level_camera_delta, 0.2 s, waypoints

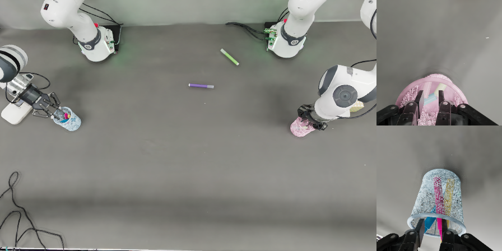R -637 953 409, 55 75 -36, 42 12 90, 26. L 503 985 368, 11 98 13, 71 1 -71, 23. Camera 1057, -3 94 34, 100 4 0

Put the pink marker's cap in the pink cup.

R500501501500500500499 L502497501500500499501
